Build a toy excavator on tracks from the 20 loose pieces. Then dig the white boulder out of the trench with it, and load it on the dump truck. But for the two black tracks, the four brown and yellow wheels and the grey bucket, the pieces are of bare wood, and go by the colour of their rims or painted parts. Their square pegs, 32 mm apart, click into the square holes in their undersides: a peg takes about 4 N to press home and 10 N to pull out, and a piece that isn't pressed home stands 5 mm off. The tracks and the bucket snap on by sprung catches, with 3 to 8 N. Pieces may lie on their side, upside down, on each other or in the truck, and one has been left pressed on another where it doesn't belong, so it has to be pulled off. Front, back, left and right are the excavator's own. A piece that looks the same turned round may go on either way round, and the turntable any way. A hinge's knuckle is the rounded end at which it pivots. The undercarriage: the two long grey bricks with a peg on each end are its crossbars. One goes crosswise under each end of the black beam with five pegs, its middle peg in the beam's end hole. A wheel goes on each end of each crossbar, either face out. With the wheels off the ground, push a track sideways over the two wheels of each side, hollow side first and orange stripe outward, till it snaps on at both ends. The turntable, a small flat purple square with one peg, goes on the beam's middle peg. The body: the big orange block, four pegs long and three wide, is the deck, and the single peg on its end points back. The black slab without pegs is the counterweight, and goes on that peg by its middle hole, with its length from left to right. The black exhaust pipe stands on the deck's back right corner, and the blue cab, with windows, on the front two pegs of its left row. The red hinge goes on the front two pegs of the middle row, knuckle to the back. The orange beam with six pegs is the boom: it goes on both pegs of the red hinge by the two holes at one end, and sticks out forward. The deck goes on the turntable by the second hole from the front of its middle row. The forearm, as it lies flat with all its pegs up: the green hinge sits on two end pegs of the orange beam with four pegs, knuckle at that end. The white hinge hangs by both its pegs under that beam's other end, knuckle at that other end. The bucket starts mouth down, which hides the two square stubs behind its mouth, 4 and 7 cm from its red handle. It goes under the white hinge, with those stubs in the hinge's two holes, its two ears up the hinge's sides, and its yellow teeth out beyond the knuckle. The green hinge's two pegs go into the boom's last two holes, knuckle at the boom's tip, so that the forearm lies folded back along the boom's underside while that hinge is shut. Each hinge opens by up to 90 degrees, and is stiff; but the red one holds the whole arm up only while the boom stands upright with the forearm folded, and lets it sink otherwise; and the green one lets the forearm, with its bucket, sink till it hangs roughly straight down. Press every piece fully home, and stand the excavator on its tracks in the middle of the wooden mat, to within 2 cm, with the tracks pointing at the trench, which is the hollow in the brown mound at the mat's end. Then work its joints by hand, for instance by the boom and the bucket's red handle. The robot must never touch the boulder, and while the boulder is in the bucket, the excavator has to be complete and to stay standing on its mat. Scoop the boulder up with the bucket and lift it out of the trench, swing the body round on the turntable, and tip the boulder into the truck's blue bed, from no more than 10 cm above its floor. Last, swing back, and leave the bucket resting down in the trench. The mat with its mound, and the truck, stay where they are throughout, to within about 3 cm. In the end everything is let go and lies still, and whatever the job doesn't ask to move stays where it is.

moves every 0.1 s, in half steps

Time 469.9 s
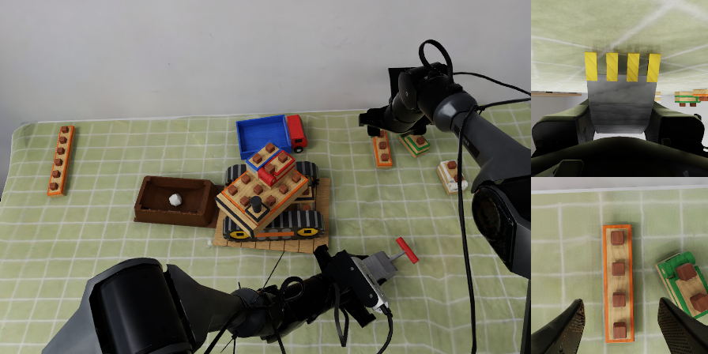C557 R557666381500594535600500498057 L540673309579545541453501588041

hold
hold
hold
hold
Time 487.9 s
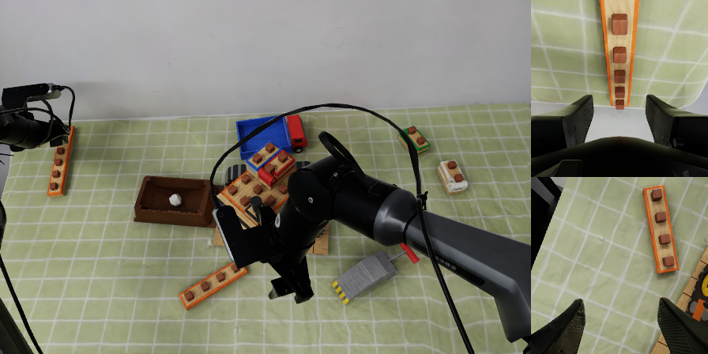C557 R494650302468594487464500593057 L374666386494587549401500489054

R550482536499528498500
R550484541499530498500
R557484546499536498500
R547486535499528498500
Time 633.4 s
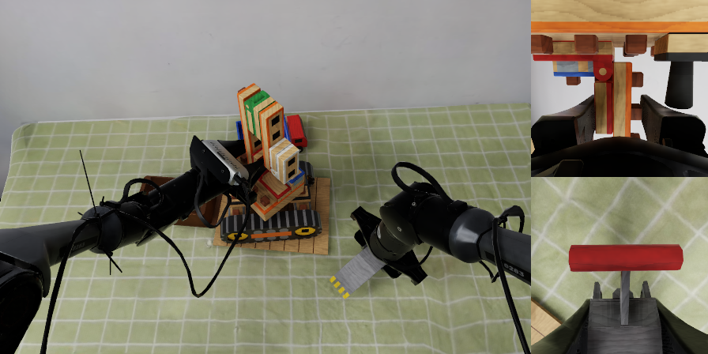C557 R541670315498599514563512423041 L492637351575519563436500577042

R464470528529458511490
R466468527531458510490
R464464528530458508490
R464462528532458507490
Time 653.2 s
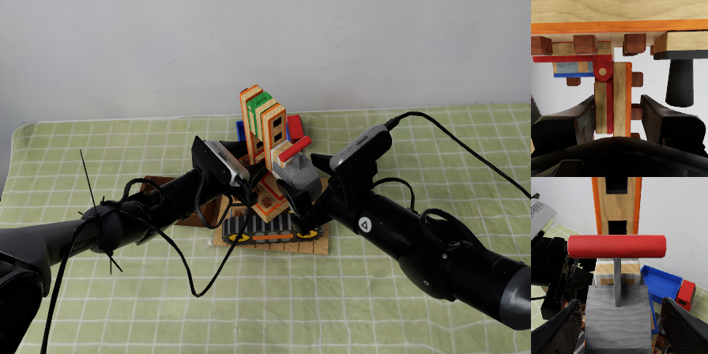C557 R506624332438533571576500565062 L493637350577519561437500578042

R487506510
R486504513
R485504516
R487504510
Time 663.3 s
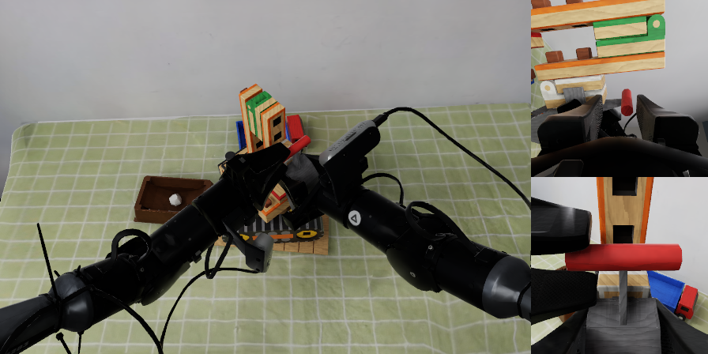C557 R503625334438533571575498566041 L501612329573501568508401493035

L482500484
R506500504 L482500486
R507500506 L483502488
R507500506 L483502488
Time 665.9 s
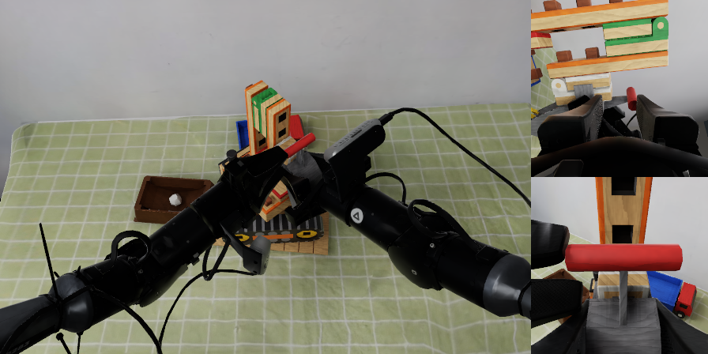C557 R504625336439533573577502564041 L501613329573502568509401493035

R492500493503496496500 L512498512
R492500493503494496500 L511498510
R492500493503494496500 L511500510
R492500493503496496500 L511500510
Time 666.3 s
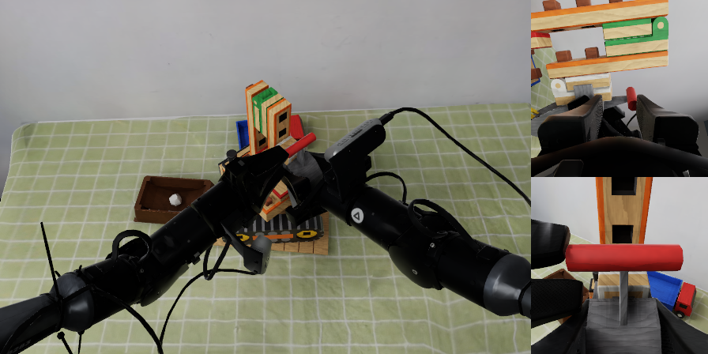C557 R505625336439533572577502564041 L501613329573502568509401493035

R492500493 L511498510
R492500493 L510498511
R492500493 L511498510
R492500493 L504498505
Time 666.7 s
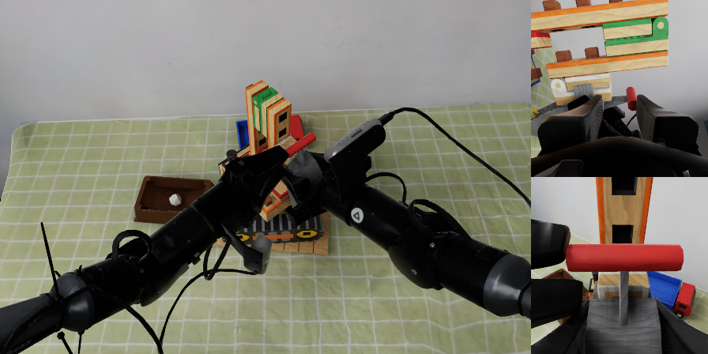C557 R505625336439533573577502564041 L501613329573502568509401493035

R492500493 L497498499
R492500493 L496500497
R492500493 L494500496
R496500495 L493498494
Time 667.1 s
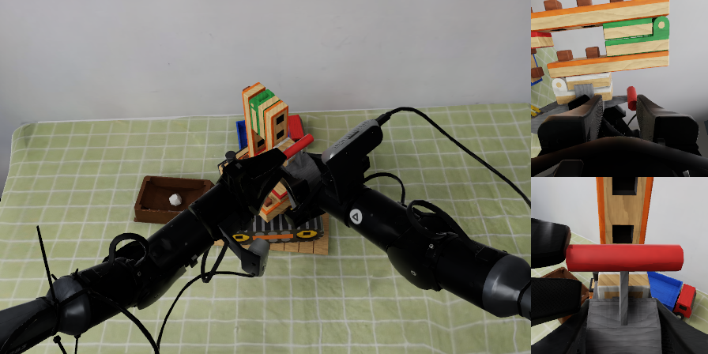C557 R504625335439533572576499565041 L500613328573502568509401493035

R496500497 L489498492
L492498493
L493496494
R506500504495504504500 L495496494
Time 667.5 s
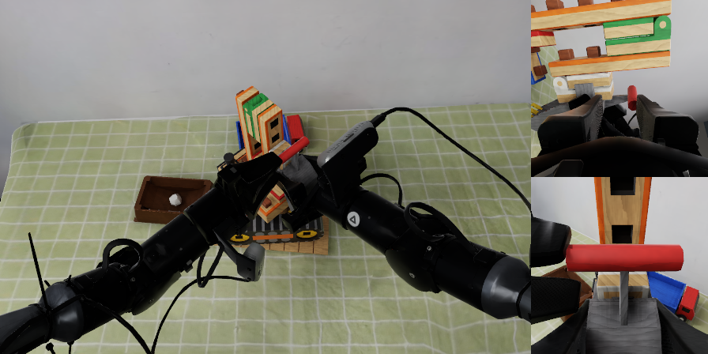C557 R503625334438533571575497567041 L498614327573502568509401494035

R507500506495504504500 L496496495
R507500506495504504500
R507500506497504504500
R507500506
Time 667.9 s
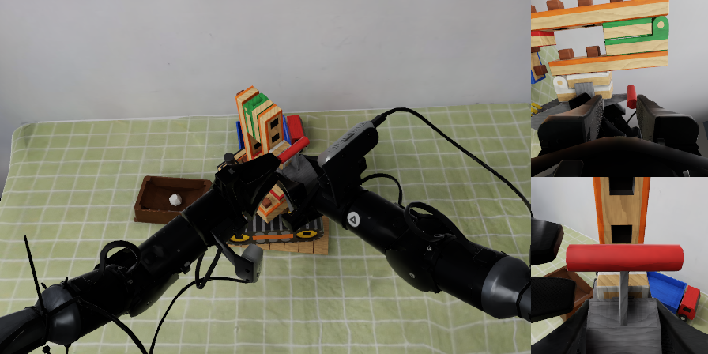C557 R503625334438533571575498566041 L498613326573502568509401494035

R506500504
R504500503
hold
L505492502
L508488503499500498500
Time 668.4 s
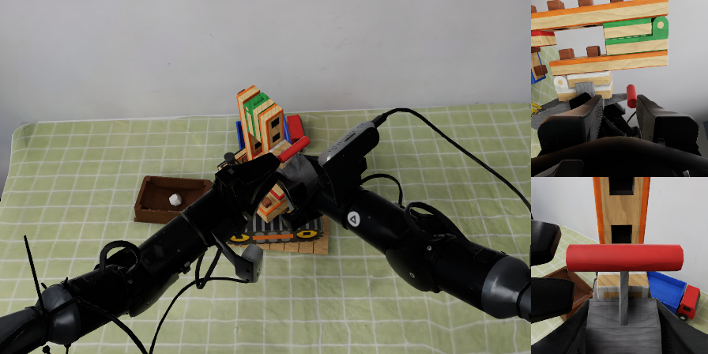C557 R503625334438533571575499566041 L498613327573502568509401494035

L513488509
L516488515
L516492515
L518502516
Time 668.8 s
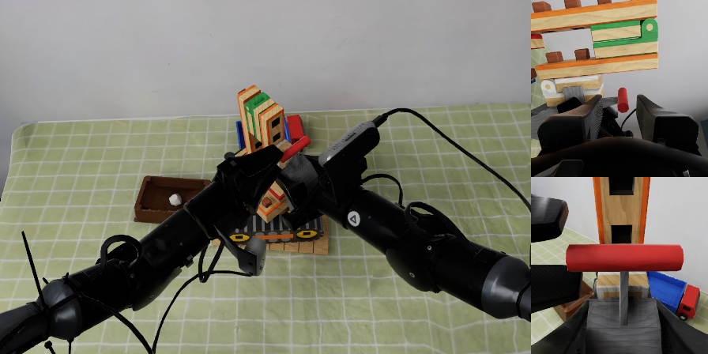C557 R503625334438533571575499566041 L499611328573500568508401492035

L518506516
L518506516
L518506514
L517506512
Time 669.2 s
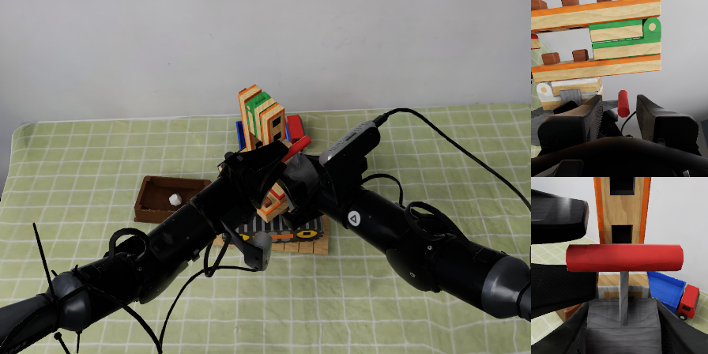C557 R503625334438533572576500565041 L501611330573501568508401493035

L513506509
L511506508
L510506507
L510506507
L510506507
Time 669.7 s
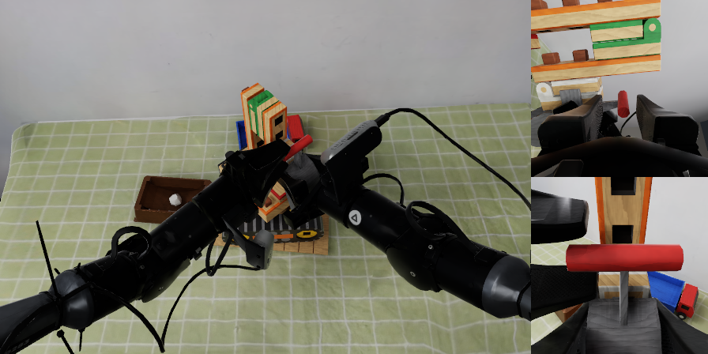C557 R504625335439533572576500565041 L501611330573501568507401493035

L510506507
L507506506
R496500495 L504506503
R496500495 L503506501
R496500495 L503506501
R496500495 L503506501
R496500495 L496506495
R496500495 L490506489
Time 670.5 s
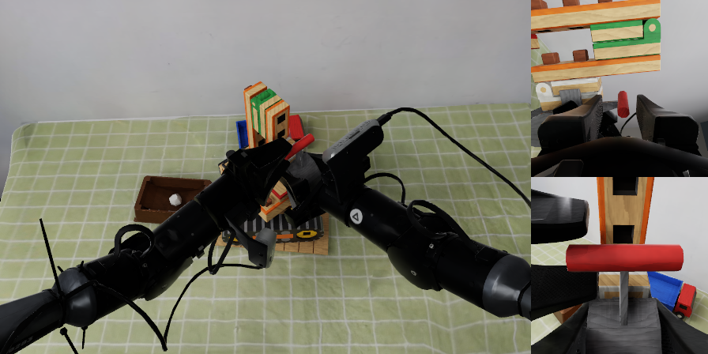C557 R504625335439533572576500564041 L502611330573501568507400493035

R496500495 L490506489
L487506486
L484506485
L482506484
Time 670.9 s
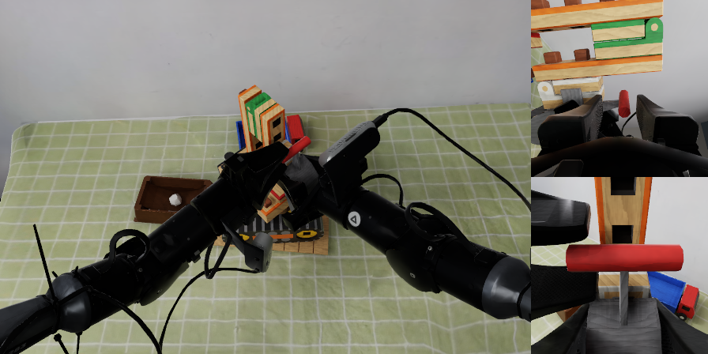C557 R503625334438533571575498566041 L501611329573501568508400494034

R504500505 L484504485
R507500506 L485500487
R508500507497504504500 L485498487
R507500506 L486498489
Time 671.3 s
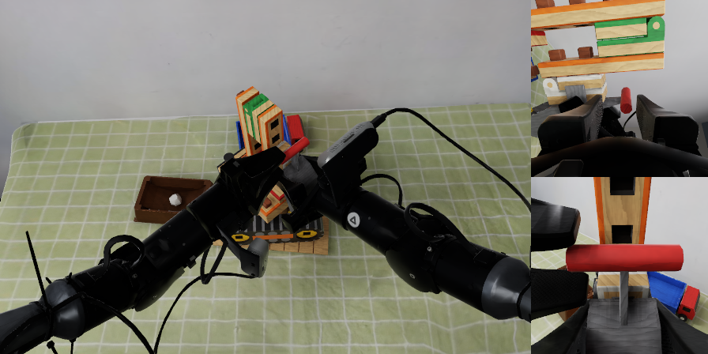C557 R503625334438533571575498566041 L500612328573502568508400494034

R505500506 L489498492
R504500505 L492498493
R504500505 L493498494
L491498495
L491498495
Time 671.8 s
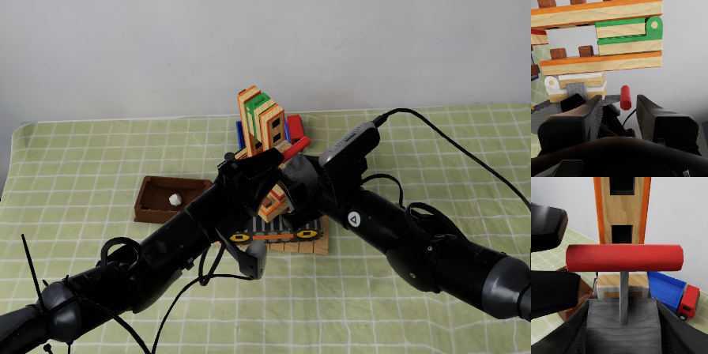C557 R503625334438533571575499566041 L499611327573502568508400494034

L494500496
L496500497
hold
hold
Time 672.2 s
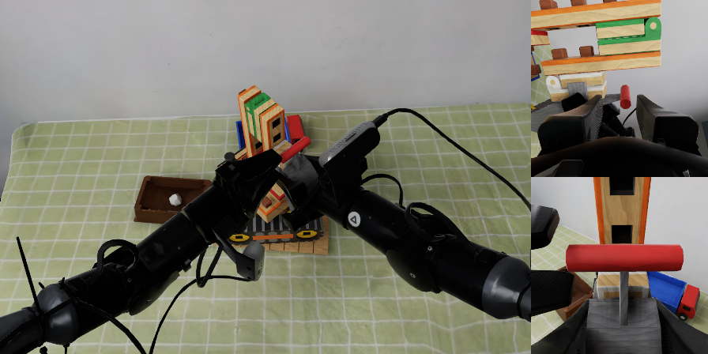C557 R503625334438533571575499566041 L498611327573502568508400494034

hold
L500500500502500499495
L500500500502500499495
L500500500502502499495
L501498502502502499495
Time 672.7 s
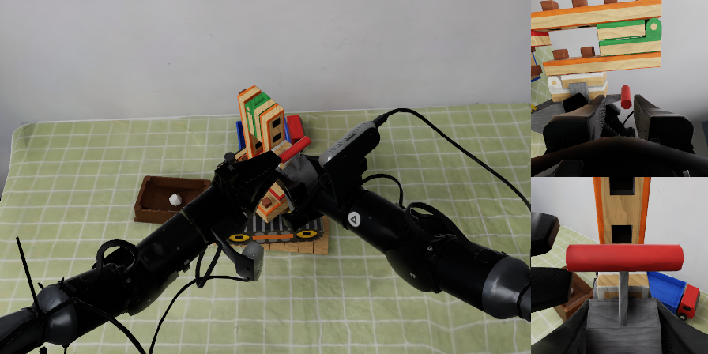C557 R503625334438533571575499566041 L498612327573502568508400494029

L503498501502500499495
L503500501499500498495
L501500502500500500495
L501502502499500498495
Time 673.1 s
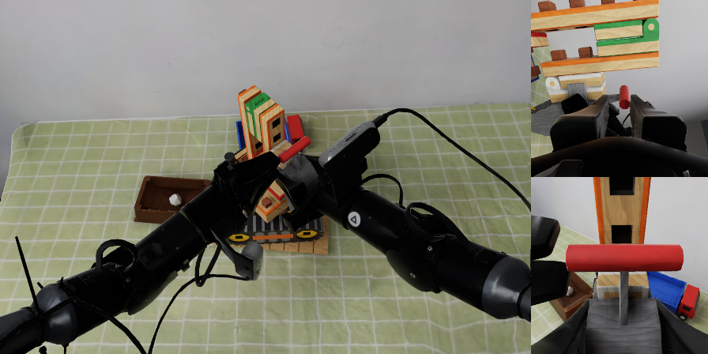C557 R503625334438533571575499566041 L498611327573501568508401493020

L501502502499500498495
L501502502500500500495
L500502500498500501495
L500502500498500501495
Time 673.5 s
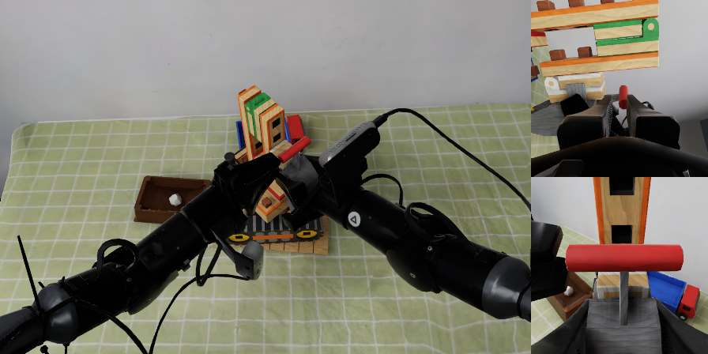C557 R503625334438533571575499566041 L498611327574500568507401493013

L500502500498500501495
L498502501498500501495
L498502501498500501495
L500502500500500500495
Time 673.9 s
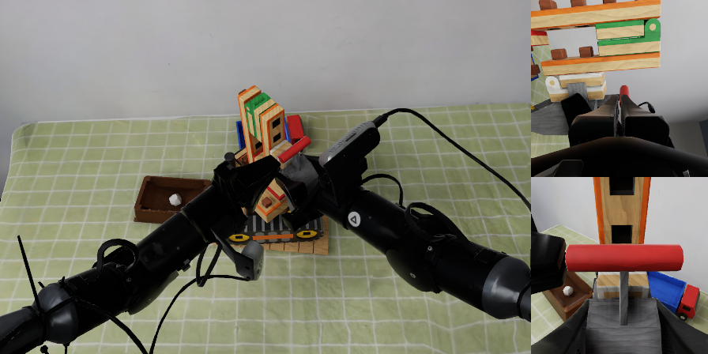C557 R503625334438533571575499566041 L498611327574501568507400494001

hold
hold
hold
hold
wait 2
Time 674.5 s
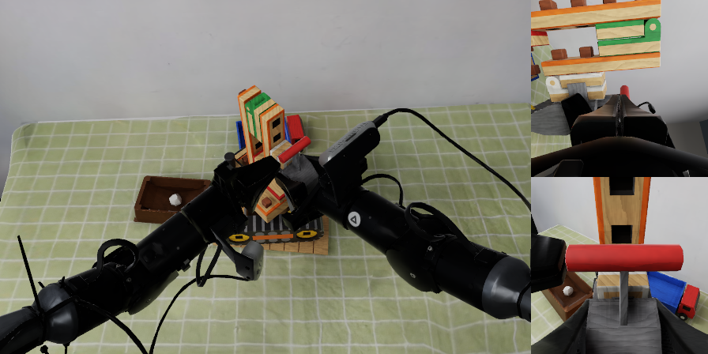C557 R503625334438533571575499566041 L498611327574501568507400494000

hold
hold
L500500500500500500529
L500500500500500500529
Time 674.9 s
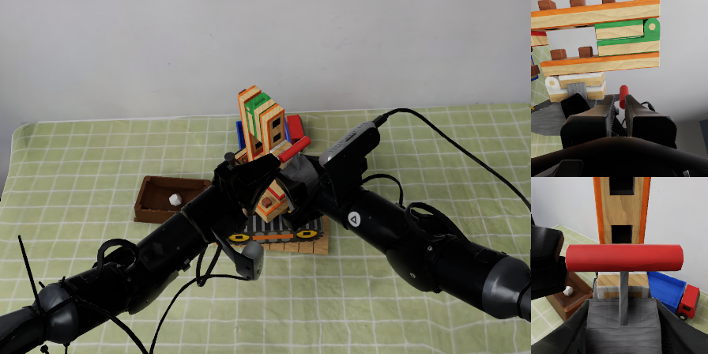C557 R503625334438533571575499566041 L498611327574501568507400493019

L500500500500500500518
hold
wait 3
L504500503
L504500505
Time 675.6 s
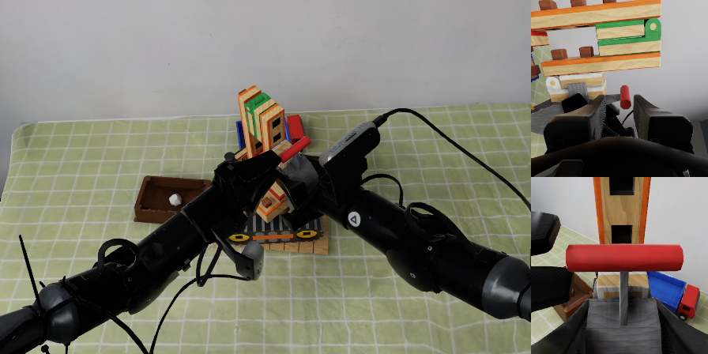C557 R503625334438533571575499566041 L498612327574501568507400494028

L509500509
L510496513
L510492511
L510488511
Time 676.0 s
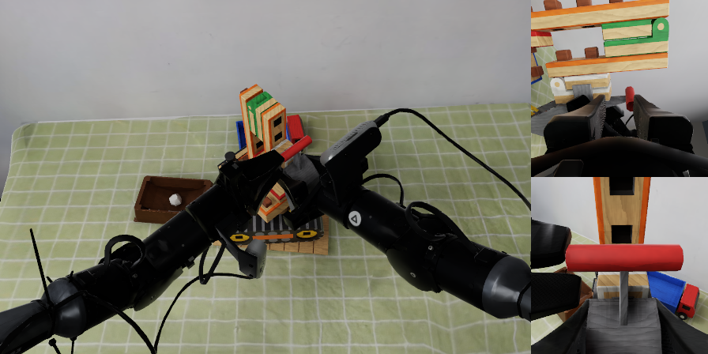C557 R503625334438533572576500565041 L499613328574502568508401494028

L510488511
R496498497 L507488510
R496500497 L506490508
R496500497 L505490506
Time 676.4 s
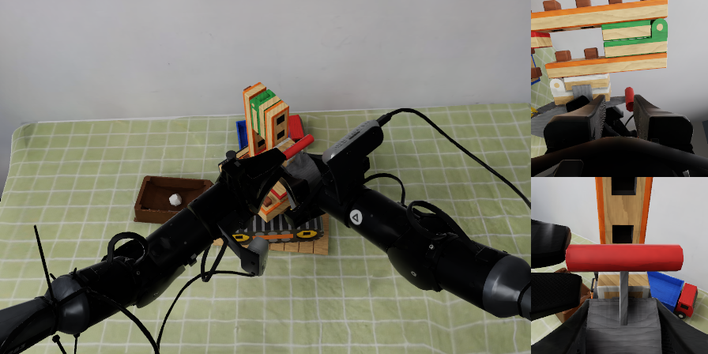C557 R504625335439533572576501564041 L500613329574502568508401494028

R496500497 L505490506
R496498495 L504490505
R496498497 L504490505
R496500495 L504490505
R496500495 L503490505
R496500495 L497488499
R496500495 L491486495
R496500495 L490482493
R496500495 L489476490
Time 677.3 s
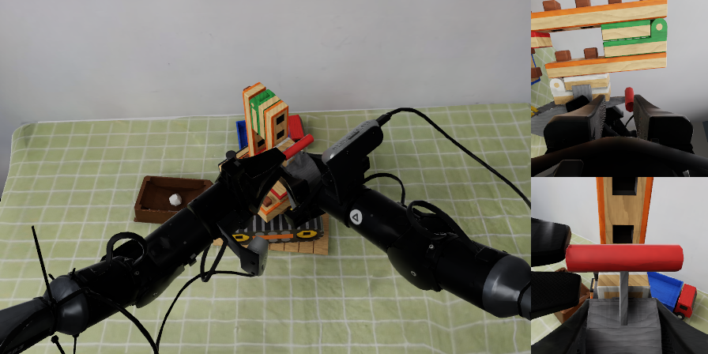C557 R504625335439532572576500565041 L500613329574502568508401494028

L493474490
L497474493
L504482498
R507500506494504505500 L508490503
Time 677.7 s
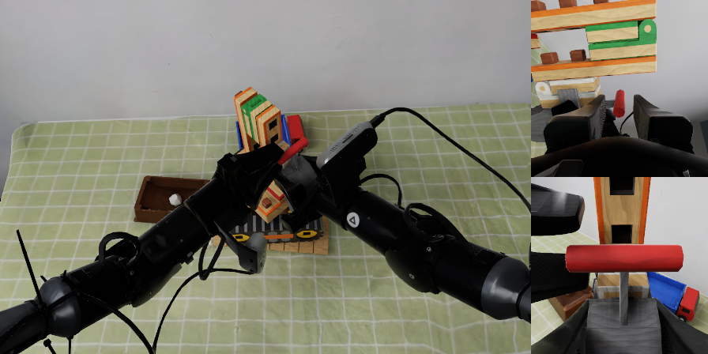C557 R502625334438533571574497567041 L499609328573501568507400493028

R507500506495504504500 L505492502
R507500506495504504500 L508498503
R507500506 L511504506
R504500505 L510506502
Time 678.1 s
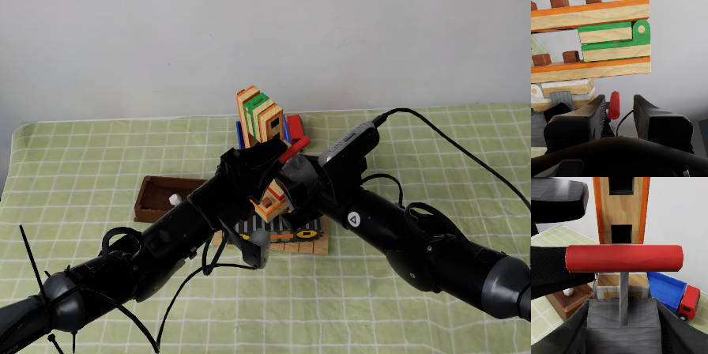C557 R503625334438533571575499566041 L501608330574500568507401493028

L507504501
L505502502
L505502502
L503504501
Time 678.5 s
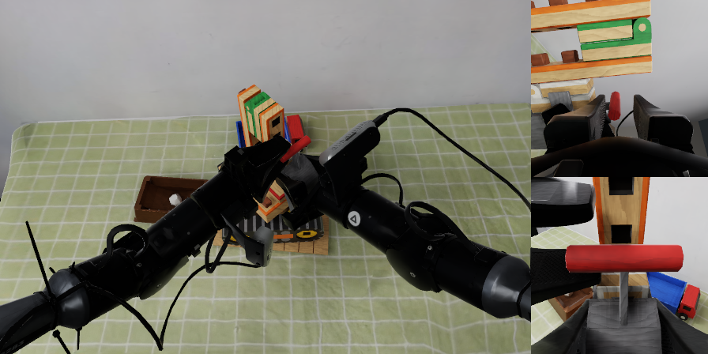C557 R503625334438533571575500566041 L502608330574500568507401492028

L501504497
L501504497
hold
hold
hold
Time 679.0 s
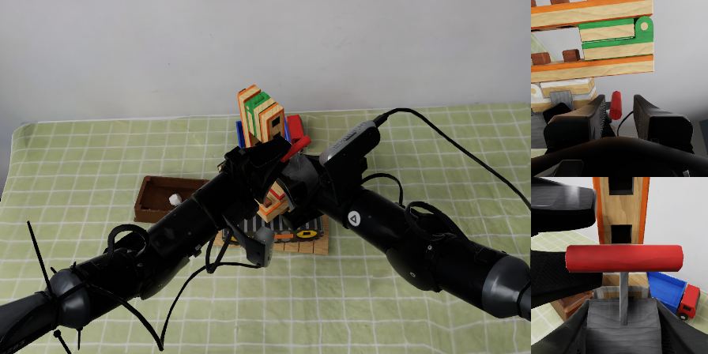C557 R503625334438533571575500566041 L502609330574500568507400493028

hold
hold
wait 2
L499502498
L499506498
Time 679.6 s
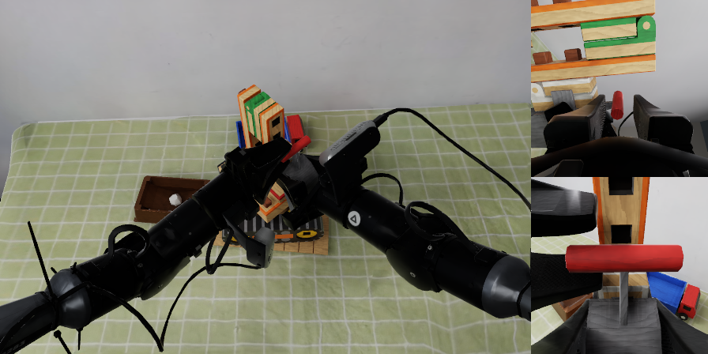C557 R503625334438533571575500566041 L502609330573501568507400493028

L499506498500500500495
L499506498500500500495
L499504498500500500495
L500504500500500500495
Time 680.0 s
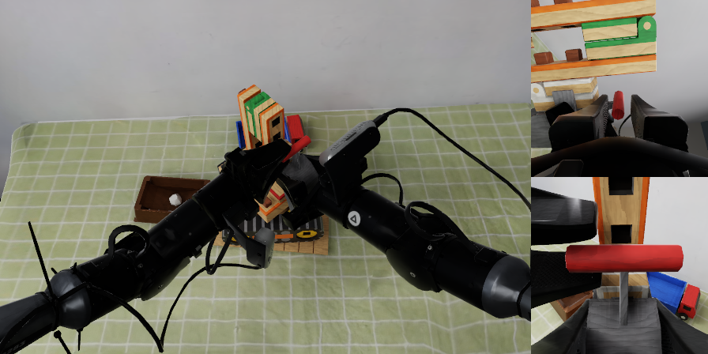C557 R503625334438533571575500566041 L502609330573501568508401493022

L500504500500500500495
L499504498500500500495
L499504498500500500495
L500502500500500500495
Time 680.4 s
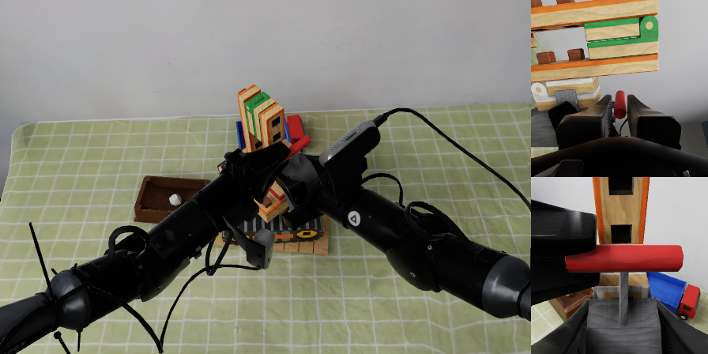C557 R503625334438533571575500566041 L502610330573501568508401494015

L500500500500500500495
L500500500500500500495
L500500500500500500495
L500500500500500500495
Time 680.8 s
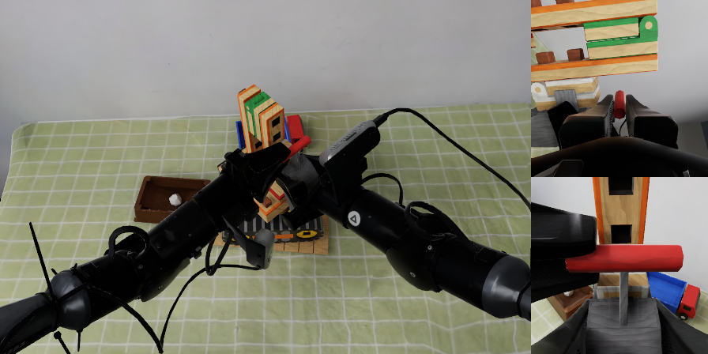C557 R503625334438533571575500566041 L502610330573501568508401493012

L500500500500500500495
L500500500500500500509
hold
hold
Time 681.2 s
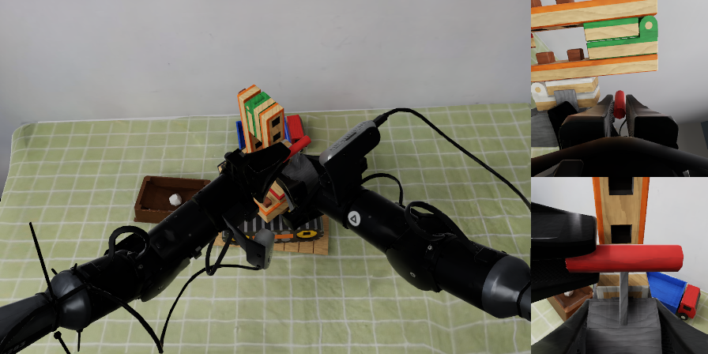C557 R503625334438533571575500566041 L502610330573501568508401493012

hold
R500500500500500500522
R500500500500500500522
R500500500502500499513
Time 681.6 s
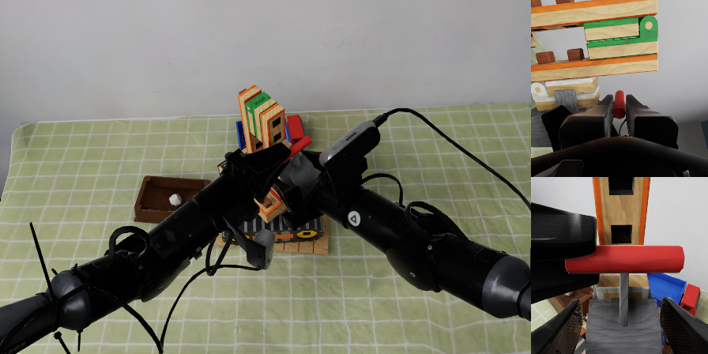C557 R503625334438533571575500566061 L502610330573501568508401493012

hold
hold
hold
R505498496
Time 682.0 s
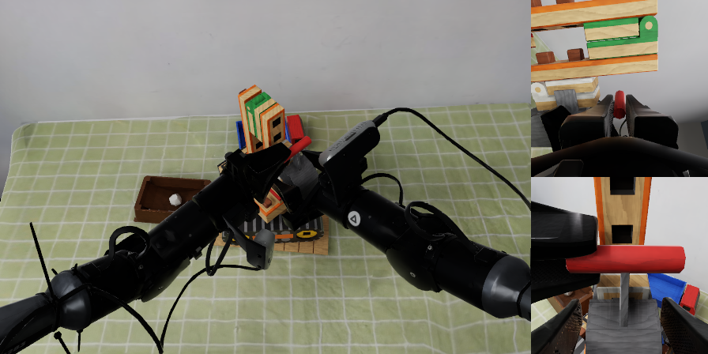C557 R503625334438533571575499566061 L502610330573501568508401493012

R507496492
R514494487
R519490480
R524484471
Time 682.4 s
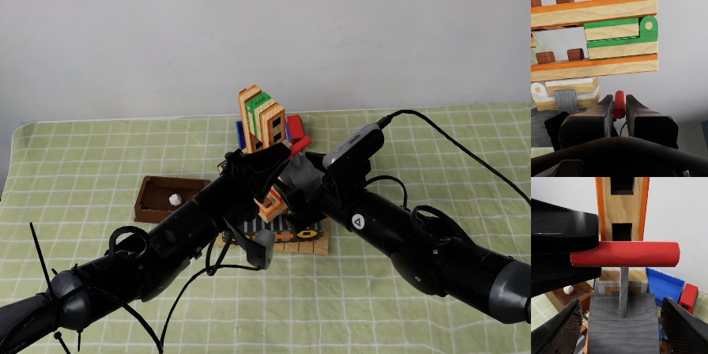C557 R504624333438533571575499566061 L502610330573501568508401493012

R527484468
R533478462
R538470458
R542464454
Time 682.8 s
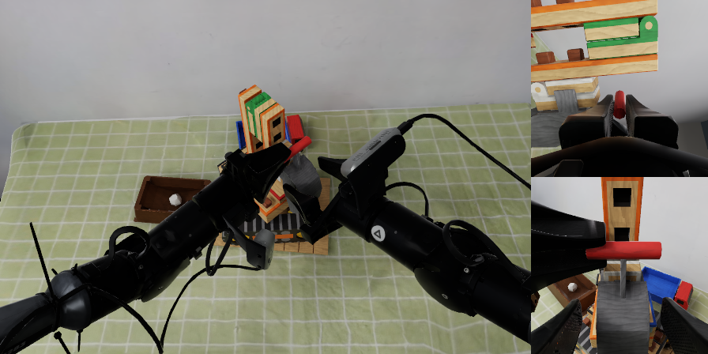C557 R509619327438532571575499566061 L502610330573501568508401493012

R542464454
R537472461
R532480470
R522492481
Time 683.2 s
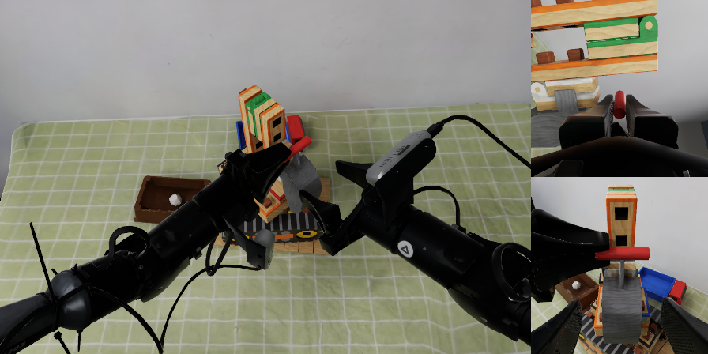C557 R513614322438531571575499566061 L502610330573501568508401493012

R515498491
R511502495
R509502496
R507502497
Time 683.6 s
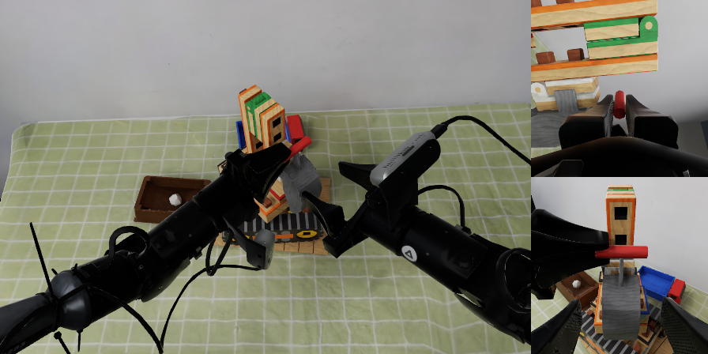C557 R514614321438532571575499566061 L502610330573501568508401493012

R507502497
R505502497
R504500498
hold
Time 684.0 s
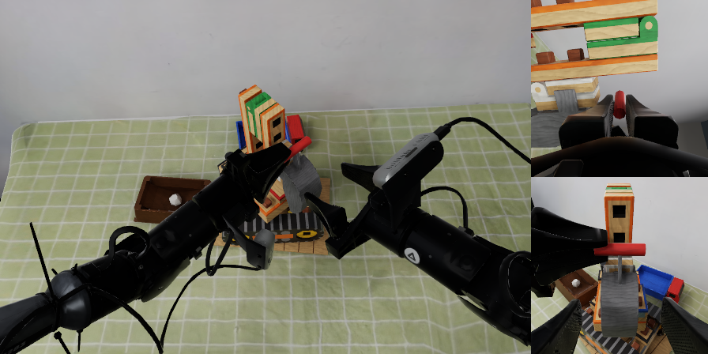C557 R515614320438532572575499566061 L502610330573501568508401493012

hold
hold
hold
L498500501499500498500
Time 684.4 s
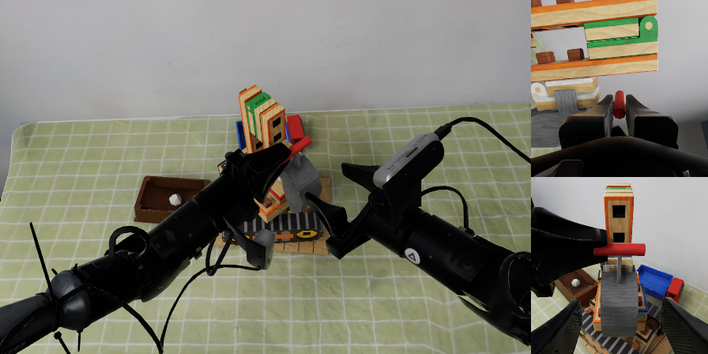C557 R515614320438532572575499566061 L502610330573501568508401493012

L494498501496502497500
L492500497496502495500
L489500494496504497500
L482502491498504496500
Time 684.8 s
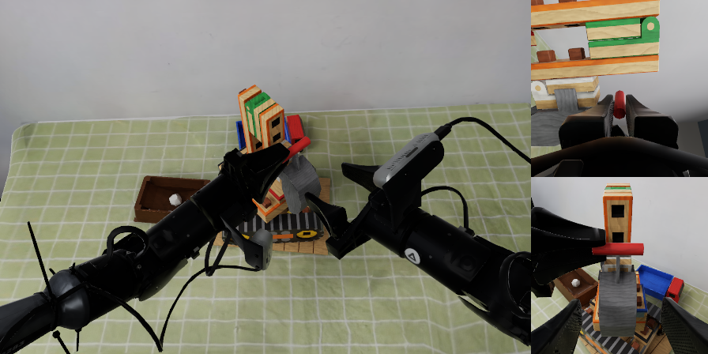C557 R515614320438532572575499566061 L501610329574501567506400495012

L476504487498506496500
R507504514497504493500 L474506486498508496500
R513508532496508486500 L472506487497508499500
R521512554492512477500 L472508487497508499500
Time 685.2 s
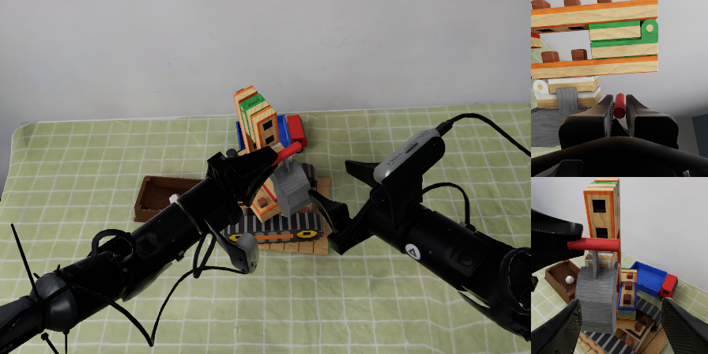C557 R517615323442536573577497563061 L497610328577499564503400495012

R526520570487514468500 L472510487497508499500
R526530570481510465500 L470508492496508500500
R523536564476506463500 L470508496491508500500
R511540552471496467500 L470508501489508501500
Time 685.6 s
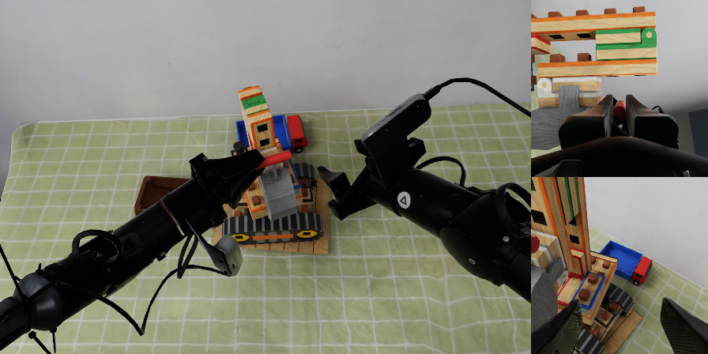C557 R522619334455553572580487559061 L493610328579499561501400497012

R505540544470492470500 L469506505489506501500
R494538534470482474500 L470506507488506503500
R486534526470476479500 L472506511489506505500
R475526518473468484500 L472504515490506507500
